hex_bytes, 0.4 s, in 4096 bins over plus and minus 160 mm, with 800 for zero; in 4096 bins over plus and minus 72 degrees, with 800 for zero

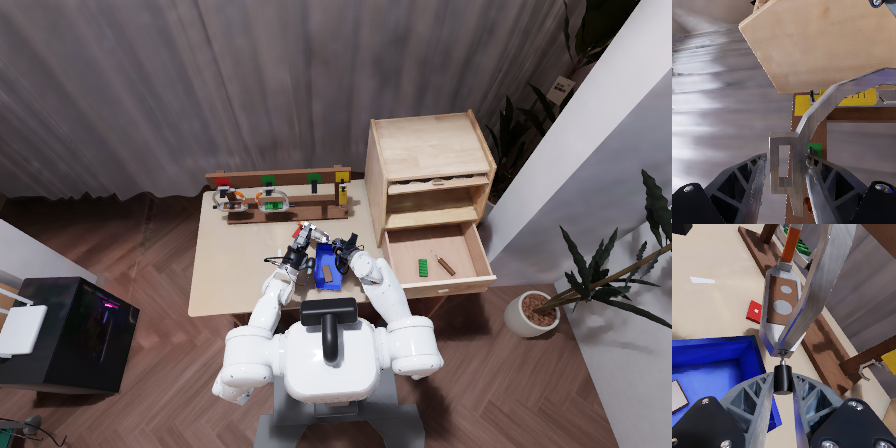R -15 1213 608, -51 56 65, 40 -51 76, 14. L -115 1096 616, 43 -27 86, 8 96 27, 26. Camera 1333, -1 87 50, 100 1 0

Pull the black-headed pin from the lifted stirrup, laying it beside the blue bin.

7BD7FE7BF800800800FFF8067F5803800800800FFF
